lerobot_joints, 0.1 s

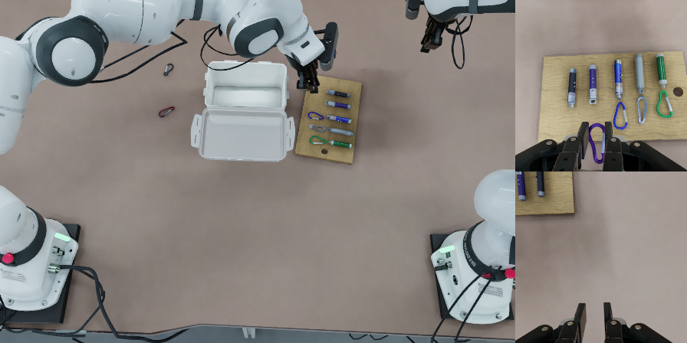R joints -27 14 36 -124 -10 134 -64, 547 -444 159, 0 -1 -100, 98 -17 0, 23. L joints -26 60 -41 -74 25 137 39, 444 -148 102, -7 -36 -93, -98 20 0, 21. Camera -271 -11 1123, 41 1 -91, 3 -100 1
{"right_j1.pos": -26.6, "right_j2.pos": 13.7, "right_j3.pos": 36.5, "right_j4.pos": -123.9, "right_j5.pos": -10.1, "right_j6.pos": 133.6, "right_j7.pos": -64.1, "right_grip.pos": 26, "left_j1.pos": -25.6, "left_j2.pos": 59.7, "left_j3.pos": -41.4, "left_j4.pos": -74.3, "left_j5.pos": 25.1, "left_j6.pos": 136.9, "left_j7.pos": 39.3, "left_grip.pos": 24}

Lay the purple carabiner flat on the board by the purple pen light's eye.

{"right_j1.pos": -26.6, "right_j2.pos": 13.7, "right_j3.pos": 36.5, "right_j4.pos": -123.9, "right_j5.pos": -10.1, "right_j6.pos": 133.6, "right_j7.pos": -64.1, "right_grip.pos": 26, "left_j1.pos": -29.2, "left_j2.pos": 65.3, "left_j3.pos": -39.9, "left_j4.pos": -67.2, "left_j5.pos": 25.4, "left_j6.pos": 137.5, "left_j7.pos": 38.9, "left_grip.pos": 0}
